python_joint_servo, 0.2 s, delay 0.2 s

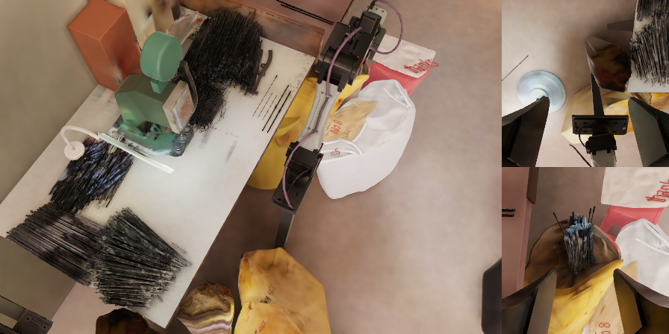R joints -91 117 64 23 -5 3, 13 -836 53, 8 -86 -50, -99 -4 -10, 62. L joints 12 85 110 -87 6 11, 272 356 321, 47 0 -88, 0 -100 0, 87. Camera -101 194 1121, 19 -39 -90, -89 -45 0
right.servo_j([-1.582, 2.044, 1.113, 0.400, -0.091, 0.057])
right.gripper.move(0.062)
left.servo_j([0.209, 1.483, 1.921, -1.525, 0.100, 0.186])
left.gripper.move(0.087)

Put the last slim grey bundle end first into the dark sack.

right.servo_j([-1.587, 2.009, 1.081, 0.394, -0.139, 0.053])
right.gripper.move(0.063)
